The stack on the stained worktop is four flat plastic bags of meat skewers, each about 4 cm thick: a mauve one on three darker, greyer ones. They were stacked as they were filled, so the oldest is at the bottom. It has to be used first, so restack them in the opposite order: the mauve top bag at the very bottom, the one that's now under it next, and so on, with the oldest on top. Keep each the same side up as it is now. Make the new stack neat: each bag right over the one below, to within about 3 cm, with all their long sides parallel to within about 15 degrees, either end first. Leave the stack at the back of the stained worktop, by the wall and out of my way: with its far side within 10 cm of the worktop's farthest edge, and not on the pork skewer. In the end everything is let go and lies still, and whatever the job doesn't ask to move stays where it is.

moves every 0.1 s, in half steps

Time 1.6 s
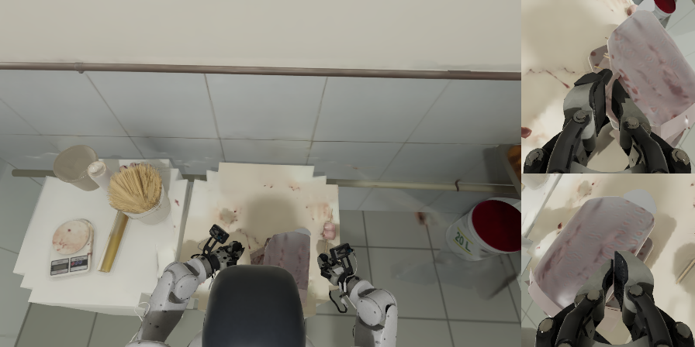C562 R553780315440546566580540544000e579774199 L490781321573546551568460439000e411771221

R499532472497494510500 L567530472495512489500
R500520482497498506500 L536520483496506496500
R501508492 L515508495
R502504498 L506502499
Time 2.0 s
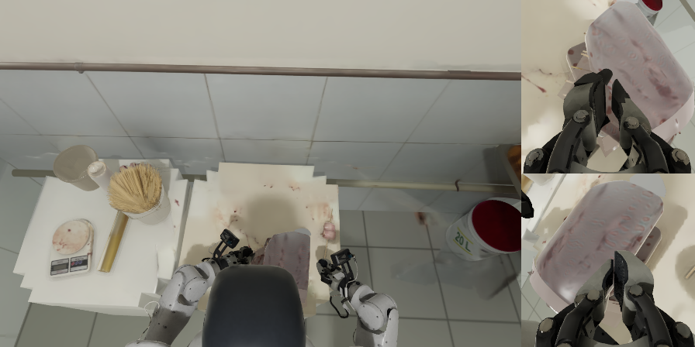C562 R552784312437545564578544545000e578772196 L497784318576545547565457437000e414772221

hold
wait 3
R502512500 L502512500
R504522502 L504522502
R508550503 L510550503
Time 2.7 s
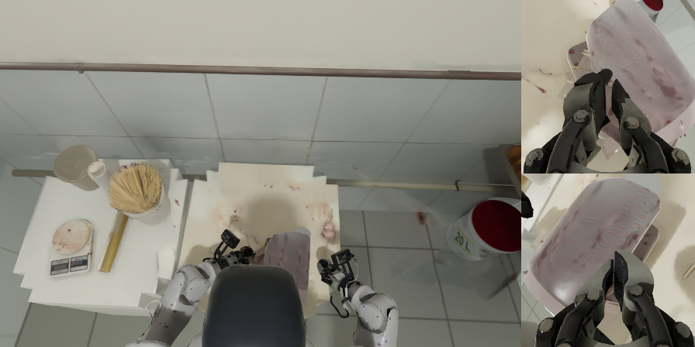C562 R553786312438545564578543545000e578772196 L497786319576545547565457437000e414772220

R508572505 L516570504
R488558503 L526558497
R468532503 L537534491
R453508506 L547510490
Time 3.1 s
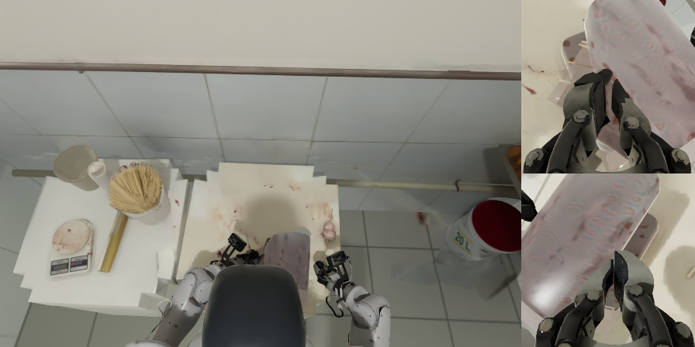C562 R551797313438545564578543545000e574773196 L504797319576545547565457437000e418773220

R447500505 L551500491
R462492502 L537494493
R464488497 L532490485500504496500
R464478495501494506500 L530478481499506494500
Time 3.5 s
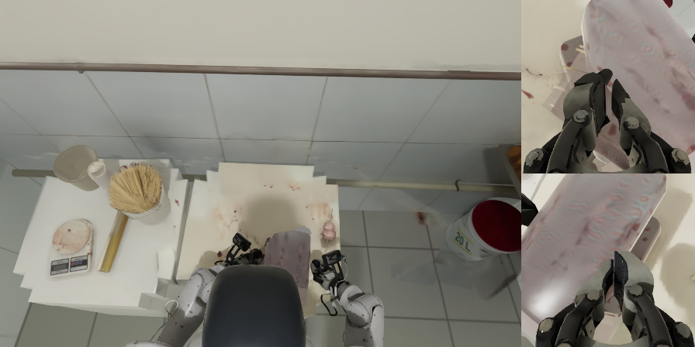C562 R549797315441547566581542542000e571774196 L506798320573547550568459439000e420774221

R465466493501492506500 L530466481499508494500
R466450495503492506500 L530446481501508492500
R468436497505492507500 L532428483503508490500
R468450497505492507500 L532442485503508490500
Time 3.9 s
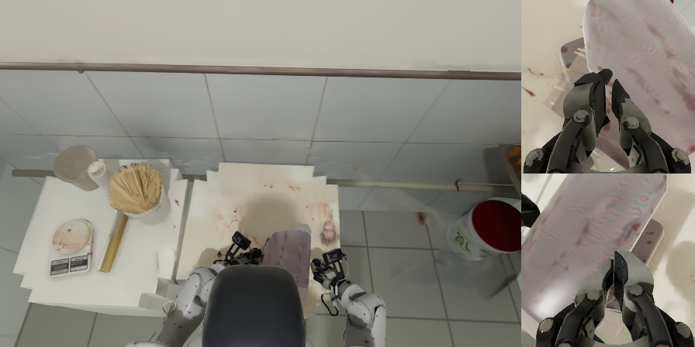C562 R548791314441548565580543541000e572774196 L505792320572549549569459440000e420774222

R470470497505492507500 L532460485503508490500
R468482495503492506500 L532472481501508490500
R468482495503492506500 L532472481501508490500
R468482495503492506500 L532474483501508490500
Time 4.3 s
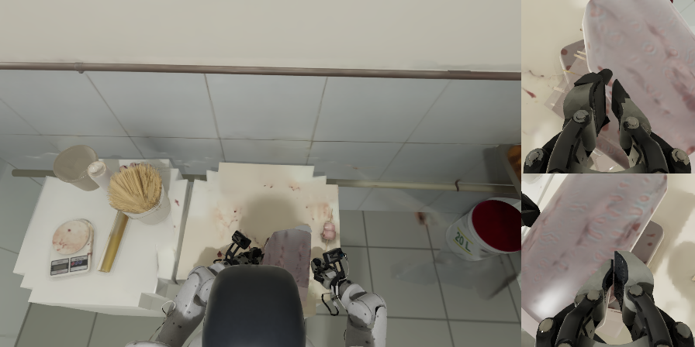C562 R548790314441548565580542542000e572774196 L505791320572549549568459440000e420775222

R470482495503492506500 L532474483501508490500
R470482495503492506500 L532474483501508490500
R468484497503494506500 L532474483501508490500
R468484497503494506500 L532474483503508490500
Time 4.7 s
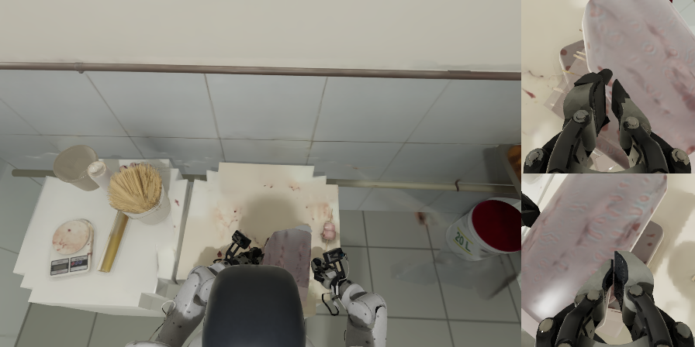C562 R548790314441548565580543541000e572774196 L505791320573548549568459440000e420775222

R468484495503492506500 L532474483503508490500
R468484495503492506500 L532476483501508490500
R468484495503492506500 L530476481501508490500
R466484503503492506500 L529476489501506490500
R463484510504492504500 L526476497503506492500
R450486543504492504500 L515478530503504492500
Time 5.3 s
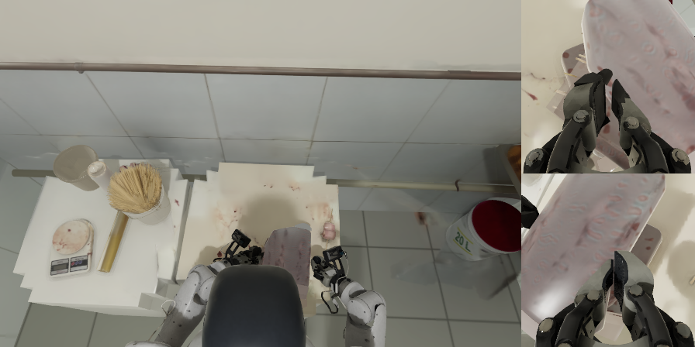C562 R548790317442548566581542541000e572775200 L505791322572548550569459440000e421775225

R439486572504490504500 L506478559501502494500
R428482600504490504500 L498476586503500494500
R425482613504490504500 L494474600505500494500
R420480617504488504500 L494474604505500494500
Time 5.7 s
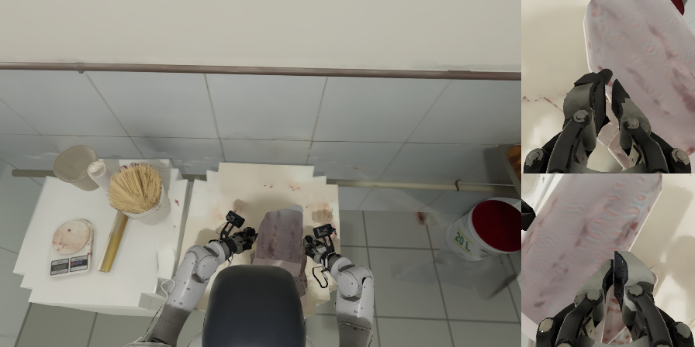C562 R541790338442549565581541541000e572781221 L498791342569549553572460444000e423775238

R420480619504488504500 L496474604503500494500
R418480619504490504500 L496476604502500496500
R416480617504490502500 L496476604502498496500
R414480616504490502500 L498476604502498496500
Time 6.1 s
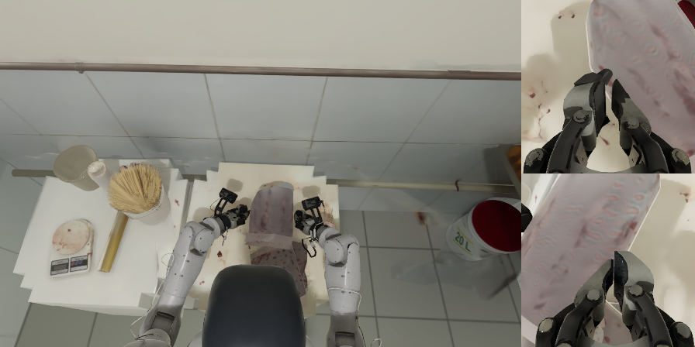C562 R533790364443550565582540542000e569779246 L490791366564551557577462448000e425772256

R416480617504490504500 L500476606504500496500
R415486612504490504500 L502480605505500494500
R415490608504490502500 L504486601504500496500
R422518579502488502500 L513514576
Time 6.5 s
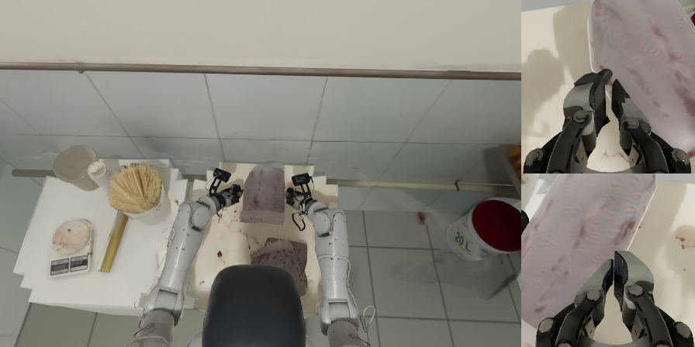C562 R526792387443550565582539542000e565771267 L482793388560552561580463452000e428764272

R433538554502488502500 L523536552503504494500
R444574521500490504500 L536570518500506496500
R450586501502492504500 L542582500502508496500
R455594490502492504500 L547588488501510494500
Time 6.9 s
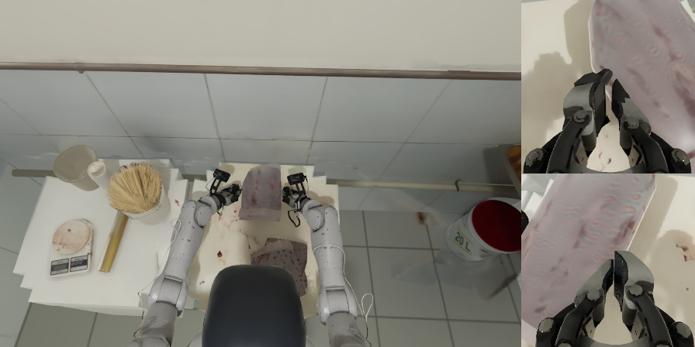C562 R524809393443550565582539542000e564766274 L479810394559552562581464453000e431759279

R455590488502490504500 L547584488501508494500
R455564490502490504500 L547558492503508494500
R455542492500490504500 L547538492503508494500
R452512495502490504500 L547506496503508494500
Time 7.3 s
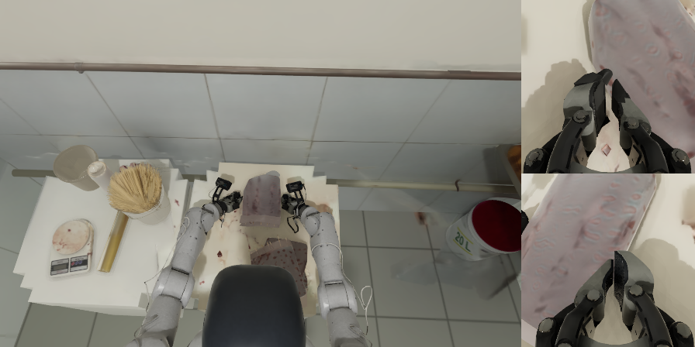C562 R524824393443551564582539543000e564763278 L480825393559552562581464454000e436755284

R454494496504492504500 L547490496503508494500
R452484493503492506500 L547484494503510494500
R453486491501492506500 L547484492503510494500
R452486493503492506500 L547484492503508494500
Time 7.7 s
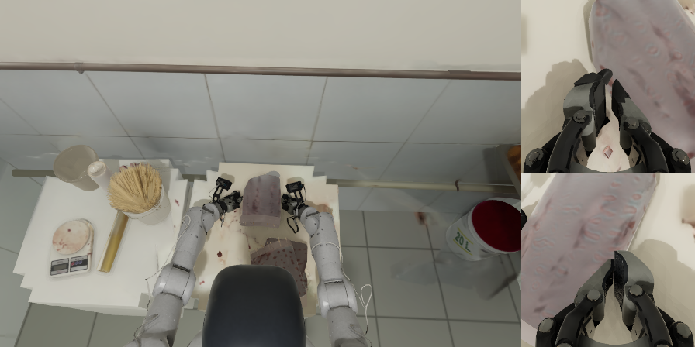C562 R524825393443551564582538543000e564763278 L480825393559552562581464453000e437753286

R454484494503492506500 L547484492503508492500
R452484493502490504500 L547484492503508492500
R452484493504490504500 L547484492503508494500
R452484493503492506500 L547484492503508494500
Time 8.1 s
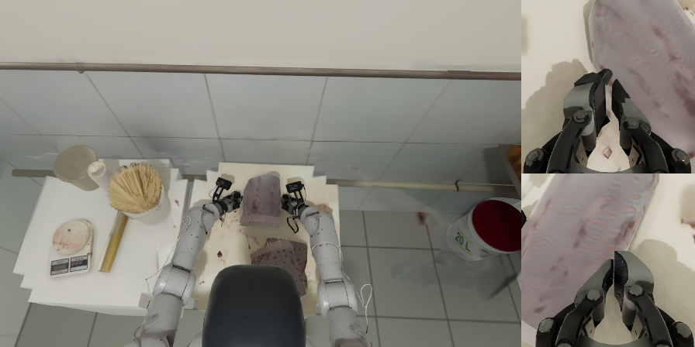C562 R524825393443551564582538543000e564762279 L480825393559552562581464453000e437753286

R453484491503492506500 L547484492503508494500
R453484491503492506500 L545484492503508492500
R452484493501490506500 L545484492503508492500
R452484493501490506500 L547484492503510494500
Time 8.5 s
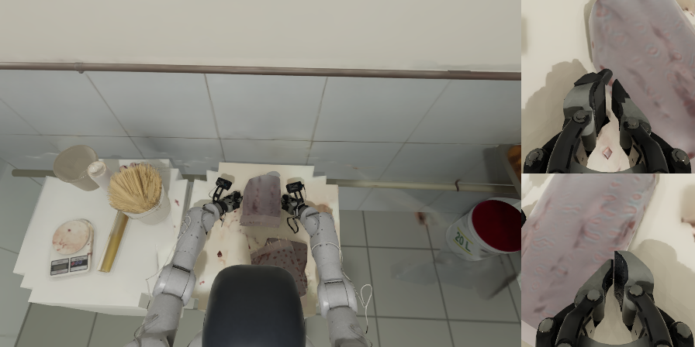C562 R524825393443551564582538543000e564763278 L480825393559552562581464453000e437753286

R452482493503492506500 L545484492501510494500
R452482493503492506500 L545484492501508494500
R454482494503492506500 L547484492503508492500
R454482494503492506500 L547484492503508492500
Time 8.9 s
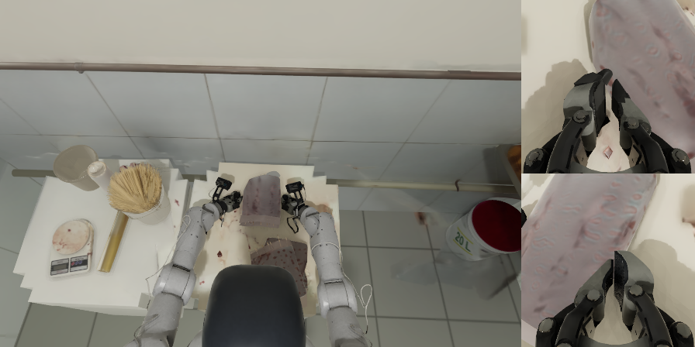C562 R524825393443551564582538543000e564763278 L479825393559552562581464453000e437753286

R454482494503492506500 L547484492503508494500
R454482496503492506500 L547484492503508494500
R454484496503492506500 L547484492503508492500
R454484494503492506500 L547484490503510492500
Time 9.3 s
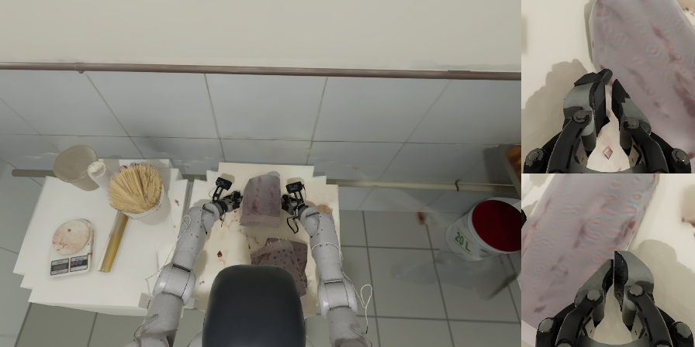C562 R524825393443551564582538542000e564763278 L479825393559552562581464453000e437753286

R454482494504490504500 L547484490503508494500
R454482494504490504500 L547484492503508494500
R454482494503490506500 L547484492503510492500e514498501
R454482494503492506500 L547484492503510492500
